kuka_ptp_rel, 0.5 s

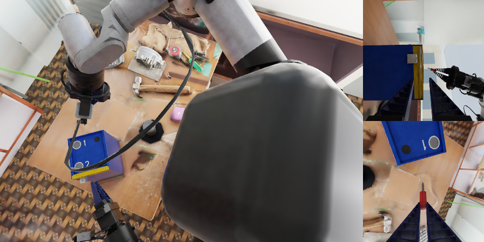R joints -104 -64 96 -88 77 -52 28, 509 -156 247, 26 26 -93, 90 28 33, 12. L joints -9 48 -45 -101 46 -24 11, 409 83 183, 79 -61 1, -1 0 100, 31. Camera 131 17 889, 9 -31 -95, -96 -29 0

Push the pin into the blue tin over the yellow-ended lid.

R: PTP_REL {A1 3.39, A2 -2.74, A3 -2.97, A4 -2.79, A5 2.97, A6 2.34, A7 -50.14}
R: GRIP(0.0)
L: PTP_REL {A1 0.11, A2 1.18, A3 -0.43, A4 0.04, A5 -0.16, A6 -1.01, A7 -0.98}
L: GRIP(40.0)
